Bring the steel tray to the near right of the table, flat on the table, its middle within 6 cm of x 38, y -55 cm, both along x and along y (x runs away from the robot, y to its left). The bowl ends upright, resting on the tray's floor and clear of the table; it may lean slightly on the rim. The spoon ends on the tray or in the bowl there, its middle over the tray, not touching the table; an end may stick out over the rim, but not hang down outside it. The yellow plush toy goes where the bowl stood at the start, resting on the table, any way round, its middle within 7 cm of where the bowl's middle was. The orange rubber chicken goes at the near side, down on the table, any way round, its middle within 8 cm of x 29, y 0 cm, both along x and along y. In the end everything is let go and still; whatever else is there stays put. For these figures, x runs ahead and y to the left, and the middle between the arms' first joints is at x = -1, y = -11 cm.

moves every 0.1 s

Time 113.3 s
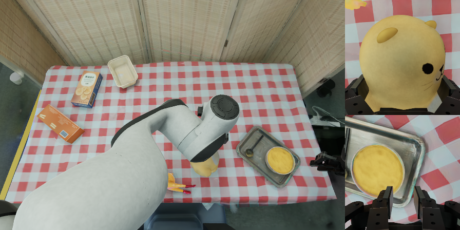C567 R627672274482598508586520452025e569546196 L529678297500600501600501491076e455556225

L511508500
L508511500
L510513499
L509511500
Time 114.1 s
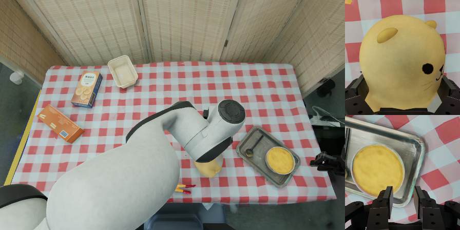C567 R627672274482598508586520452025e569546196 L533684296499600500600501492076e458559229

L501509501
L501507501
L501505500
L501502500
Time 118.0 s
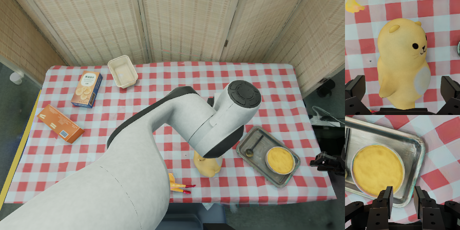C567 R627672274482598508586520452025e569546196 L533662297499600501600501492085e454553220

done
